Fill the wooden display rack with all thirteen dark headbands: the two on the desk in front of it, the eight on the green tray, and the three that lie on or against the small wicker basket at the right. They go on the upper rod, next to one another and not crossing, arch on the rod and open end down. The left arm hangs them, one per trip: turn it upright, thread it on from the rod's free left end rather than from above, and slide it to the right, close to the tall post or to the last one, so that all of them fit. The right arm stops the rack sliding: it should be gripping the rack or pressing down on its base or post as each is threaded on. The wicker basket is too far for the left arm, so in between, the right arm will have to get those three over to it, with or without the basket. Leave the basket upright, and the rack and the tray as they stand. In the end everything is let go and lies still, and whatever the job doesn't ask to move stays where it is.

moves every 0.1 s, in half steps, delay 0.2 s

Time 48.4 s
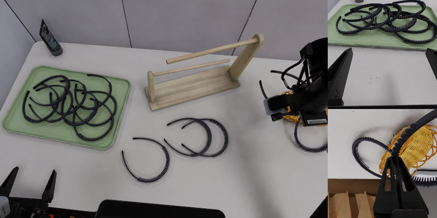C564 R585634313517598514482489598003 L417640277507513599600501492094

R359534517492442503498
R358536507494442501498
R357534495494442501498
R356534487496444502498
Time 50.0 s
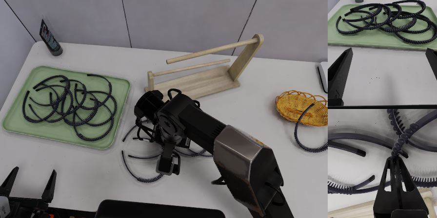C564 R505660301499599511402497522003 L417640277507513599600501492094

hold
hold
hold
R500498500500498502514
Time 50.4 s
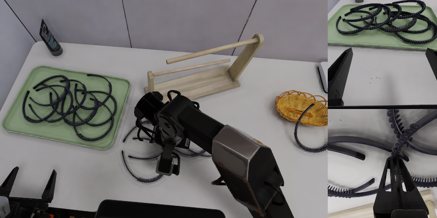C564 R505661301499599511402497522003 L417640277507513599600501492094

R500498500502498500514
R500498500502500500511
hold
hold
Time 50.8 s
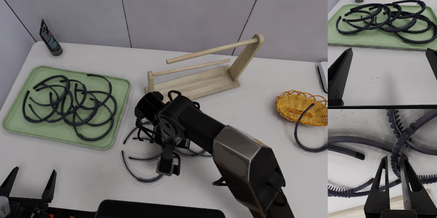C564 R505661301499599512402496521016 L417640277507513599600501492094

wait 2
R500478498
R499456494
R527442514502516504500
R555442533505532506500
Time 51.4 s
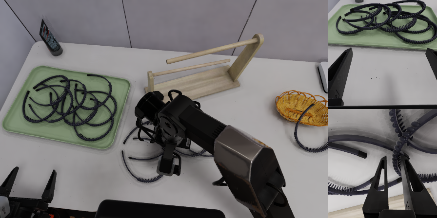C564 R505657300499599511402497521016 L417640277507513599600501492094

R595446551507550507500
R614448558511558511500
R629456546511562511500
R632460536511562511500
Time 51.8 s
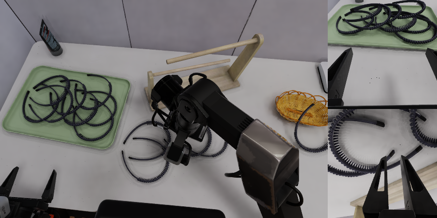C564 R520648308498599515413491549016 L417640277507513599600501492094

R637464521511562509500
R638468513513564511500
R639474499513566511500
R639476487513566509500
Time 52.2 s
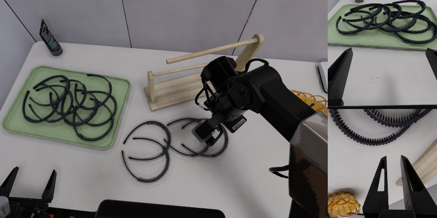C564 R546643314500597522443482580016 L417640277507513599600501492094

R636480471515566509500
R635484461517568510500
R632492446517570508500
R627496436517570508500
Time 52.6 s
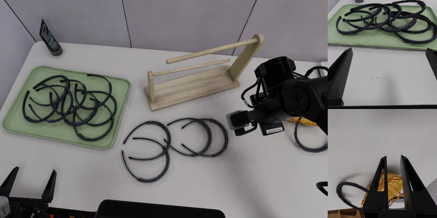C564 R572641311506595529487472595016 L417640277507513599600501492094

R614504425519568508500
R607510420519568506500
R581514426516556504500
R564516436514548505500
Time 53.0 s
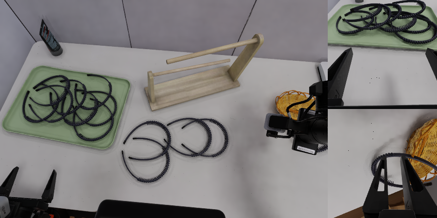C564 R595642298517592535535462586016 L417640277507513599600501492094

R540516458510530503500
R526518475506518501500
R511510491502508502500
R504504496
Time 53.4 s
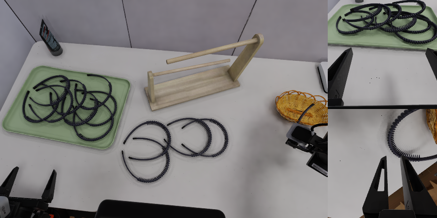C564 R604646290523590537554457572016 L417640277507513599600501492094

hold
hold
R507522509
R512542517
R514560517
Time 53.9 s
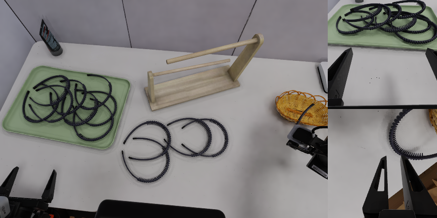C564 R605646290523590538555456571016 L417640277507513599600501492094

R511564515
R511560515
R511552513
R509540507
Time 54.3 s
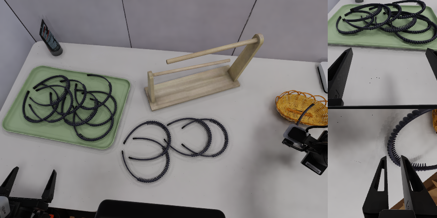C564 R608656294524589538555455571016 L417640277507513599600501492094

R507530505
R502518502
R502510500
R500506498498502500483
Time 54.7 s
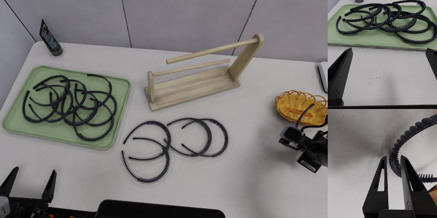C564 R609661296523590537555456571016 L417640277507513599600501492094

R502506500498502500483
R502504500498500500495
R500504498
R500504500
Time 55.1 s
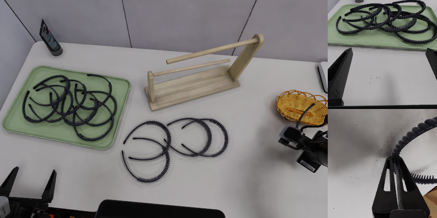C564 R609661296524590537556456571004 L417640277507513599600501492094

R500504500
R500492498
R500480498
R500456498
R500432504
R503416510508500497497
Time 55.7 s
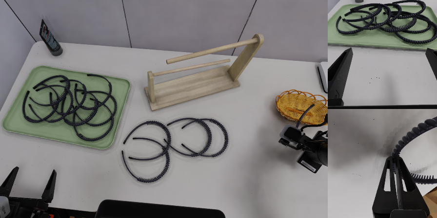C564 R608660294522592533556460573004 L417640277507513599600501492094

R503412508508500497497
R503440506508500497497
R503468506508500497497
R502488502
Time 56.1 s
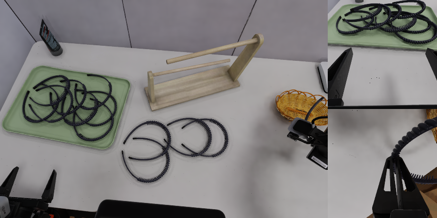C564 R609647295523591535556458572004 L417640277507513599600501492094

R502492500
R500492502
R500492502
R500494500
R500496500
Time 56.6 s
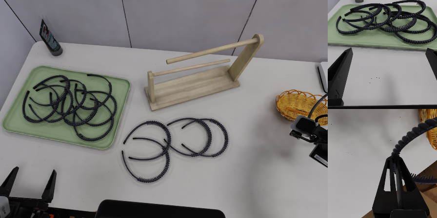C564 R609647295523591535556458571004 L417640277507513599600501492094

hold
hold
hold
R485490509496490500497
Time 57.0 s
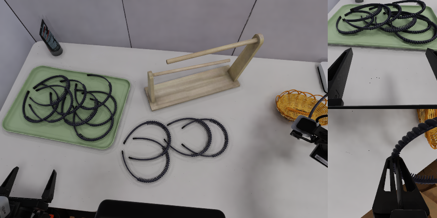C564 R609646295523590536556457571004 L417640277507513599600501492094

R469480517492482499497
R437480534486464495497
R414492544479448492497
R390502552477436490497
R378508554475432488497
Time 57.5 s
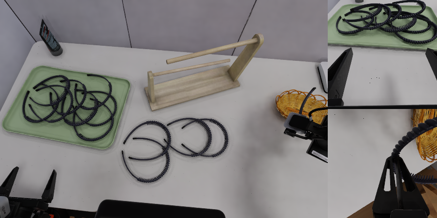C564 R598642300519592534537462585004 L417640277507513599600501492094

R370512548477430486497
R368516544477432486497
R366520533479432486497
R364522529480434484497
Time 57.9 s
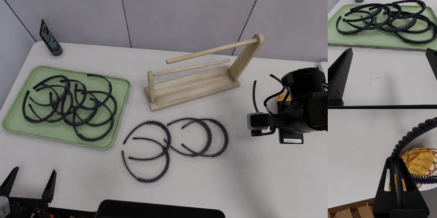C564 R574642309512595528489474596004 L417640277507513599600501492094

R363526517482434484497
R360528511484434483497
R363530499486434483497
R361532493488434483497
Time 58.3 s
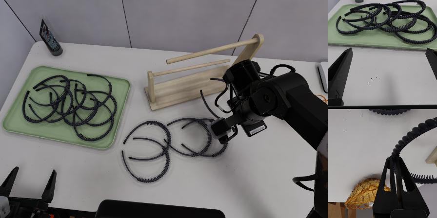C564 R548644312511597523445486582004 L417640277507513599600501492094

R364536485490434483497
R367540478490434483497
R383544475493440485497
R397546475495446486497
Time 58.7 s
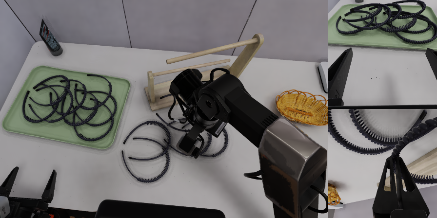C564 R523647309510597523412498548004 L417640277507513599600501492094

R438550484495466490497
R469552493497484494497
R494542499498496496497
R502530496
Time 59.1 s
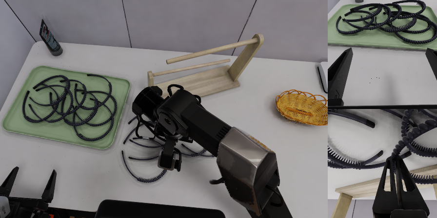C564 R508655306509597524403503524004 L417640277507513599600501492094

R500516498
R500508498
hold
hold
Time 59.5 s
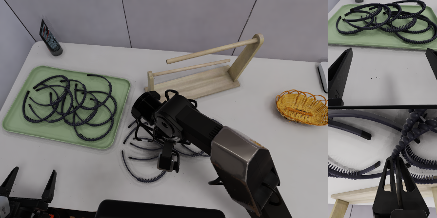C564 R508658306510597523403504523004 L417640277507513599600501492094

R500502498500500498514
R500502498500500498514
R500502500500500498510
hold
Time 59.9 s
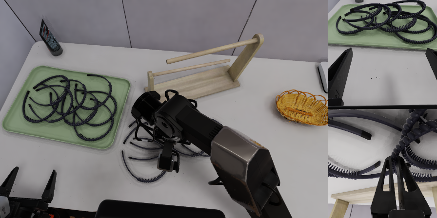C564 R508658306510597523403504524015 L417640277507513599600501492094

hold
hold
R497480494 L500496502493502511460
R495458488 L500490502486502521460
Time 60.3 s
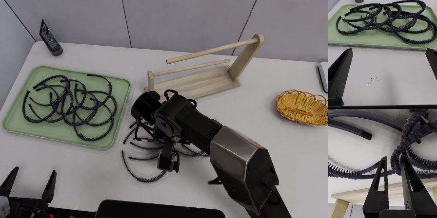C564 R508659306511597523403505524016 L417640277507513599600501492094

R503442510505524516500 L503480508475506534460
R513438533509550529500 L503476512466508543460
R534442559512568541514 L502472522456514548469
R543444570514576547514 L499472530452516551484
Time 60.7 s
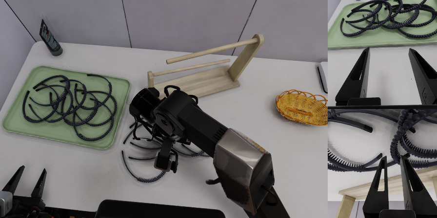C564 R509651307507597523408497539016 L418637278507526596596523486033

R553442571513578549507 L503478534458518542500
R556440567511578549500 L499486532463514532500
R564440566511576549500 L498492538459522534500
R568440562513574551500 L497488551453530537500
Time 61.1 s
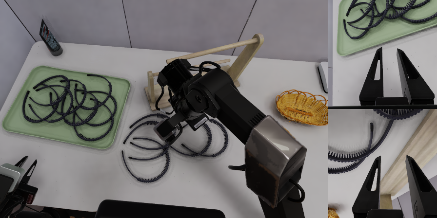C564 R517641321490594531450468580029 L417632283505552585583545467017

R576436557513574553500 L478494566449528533500
R579434551511572553500 L487502574447540531500
R585430546511570555500 L477518580446540523500
R588430542513570557500 L478528582445548517500
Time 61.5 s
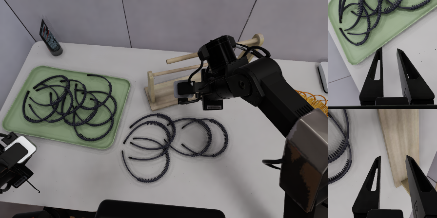C564 R530631333477586546512455589029 L416630292507576565557550435017

R596428533513568557500 L470546583448548507500
R599426527514564559500 L468558583452548500500
R600426519516560559500 L468566569459538496500
R599430511515556557500 L473568559465530493500
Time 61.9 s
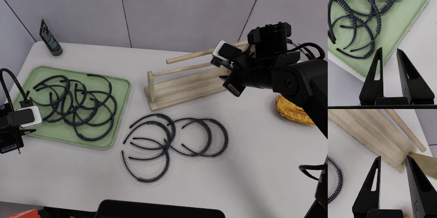C564 R547620342471571564568468566029 L412635307516593534522530407017

R583440504515544549500 L483556536477518494500
R568450502514534541500 L492542523487510493500
R542470502509522527500 L499522510494504497500
R527484506505514516500 L498508504
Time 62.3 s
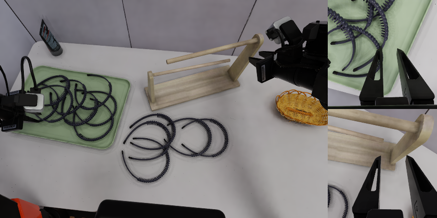C564 R563609345472554579593495537029 L408645314524596516508514401017

R511492505503506508500
R504498500
hold
hold
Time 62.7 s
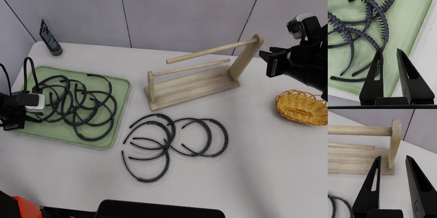C564 R566607346473551582595500531029 L408646315524596514508513401017

hold
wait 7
R497508514 L507524505
R492514527 L513546509502500500500
R489524537 L516554504
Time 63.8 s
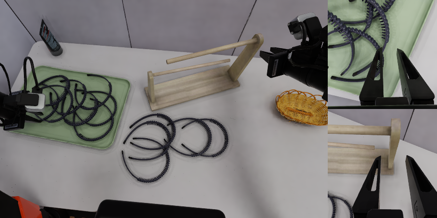C564 R567607346473550582595500531029 L408647316524596516509515401017

R488532541 L514552501
R487528533 L510538499
R488522525 L508528497
R493512515 L504516498
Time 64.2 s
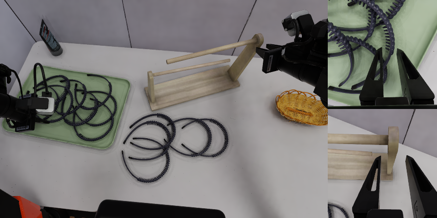C564 R566610352473550582595501531029 L410655317524596517509515402017

R495506509 L502508498
R496502504500498498470 L502504498498500500483
R496502504500498498470 L502504498498500500483
R496502504500500498484 L502504498498500500494
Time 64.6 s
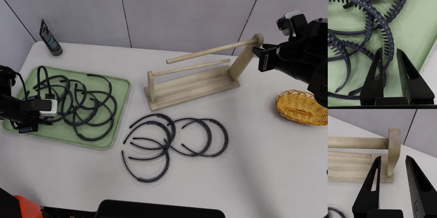C564 R565611353473550582595501531016 L411657317524596517509515401006

R496502502500500500489 L502504498
R496502502500500500489
R498504502498500500489
R498504500 L500490498
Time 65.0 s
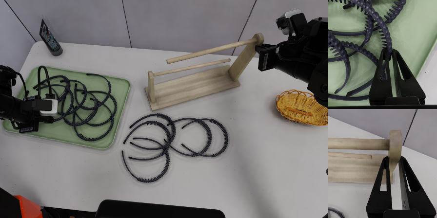C564 R565611354473550582595500531011 L411657317524596516509514401005

L500478498
L500454500
L498434504
L499424506
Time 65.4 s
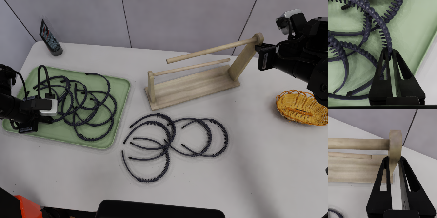C564 R565611354473550582595500531011 L411654316525596514509512401005

L497420506
L497448506
L497476506
L498494502
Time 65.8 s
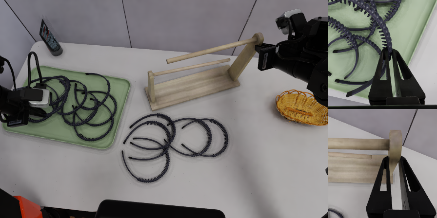C564 R565611354474550582595500531011 L411642317524596515508514401005

hold
hold
L507486515508494497496
L515476533514488495496
L536472565525478486496
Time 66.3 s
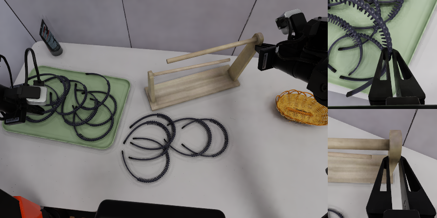C564 R565611354474550582595500531011 L411641317524596516510514401005

L557472589534470477496
L579468595537470466496
L593464590536470456496
L603452575535476448496
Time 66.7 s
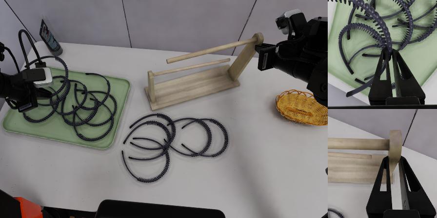C564 R565611354474550582595500531011 L421636334532586540535528411005

L610446558531484443496
L613436532524494439496
L616432515520500438496
L614426489516506436496
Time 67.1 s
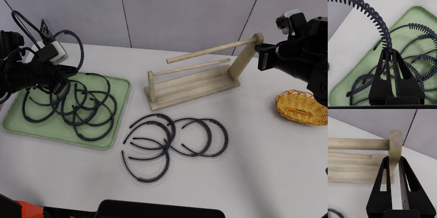C564 R565611354474550582595500531011 L442625347553558562560525424005

L612424470512514435496
L603424444506522437496
L600424428502528440496
L588430413499532446496
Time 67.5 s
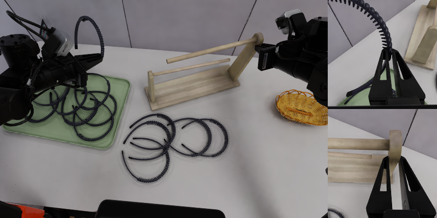C564 R565611354474550582595500531011 L464610343576523560562500422005

L577436404497536450496
L566452408494534460496
L562466416495532468496
L567496460498520482496
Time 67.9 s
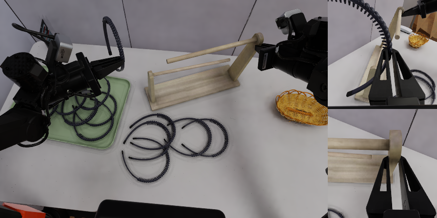C564 R565611354474550582595500531011 L480596327591494542540478411005

L572522499502508496496
L574536521
L576528523
L566534518
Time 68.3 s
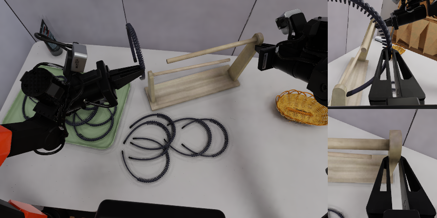C564 R565611354474550582595500531011 L493597323593487534530475408005

L556548515
L551560513
L553562511496502500496
L563554506492502499496
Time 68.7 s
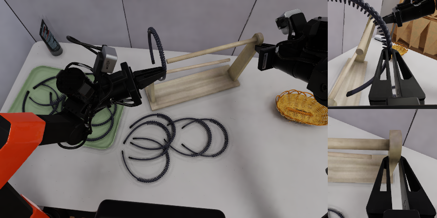C564 R565611354474550582595500531011 L503604326593487534530475408005

L571546505490502497496
L589530508488502497496
L602520515486502495496
L616512521490502497496
